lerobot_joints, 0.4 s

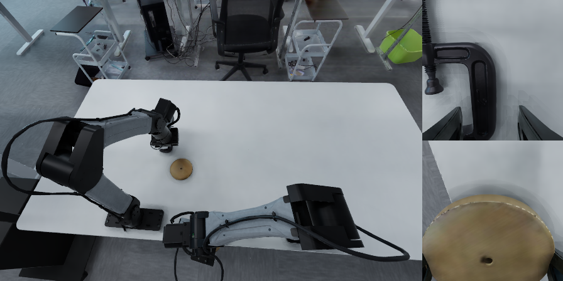R joints 97 114 76 -52 0 17, -43 41 18, 0 -1 -100, 98 -18 0, 90. L joints -16 94 51 -34 -5 -24, 304 238 30, 24 2 -97, 14 -99 1, 44. Camera -81 1 723, 50 8 -86, 8 -100 -4
{"right_j1.pos": 97.2, "right_j2.pos": 114.1, "right_j3.pos": 75.5, "right_j4.pos": -52.3, "right_j5.pos": -0.1, "right_j6.pos": 17.2, "right_grip.pos": 91, "left_j1.pos": -15.9, "left_j2.pos": 93.8, "left_j3.pos": 51.1, "left_j4.pos": -34.3, "left_j5.pos": -5.1, "left_j6.pos": -23.8, "left_grip.pos": 45}

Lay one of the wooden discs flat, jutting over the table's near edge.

{"right_j1.pos": 97.4, "right_j2.pos": 114.1, "right_j3.pos": 75.2, "right_j4.pos": -52.0, "right_j5.pos": -0.2, "right_j6.pos": 17.2, "right_grip.pos": 76, "left_j1.pos": -16.0, "left_j2.pos": 95.6, "left_j3.pos": 49.8, "left_j4.pos": -31.8, "left_j5.pos": -6.2, "left_j6.pos": -25.1, "left_grip.pos": 44}
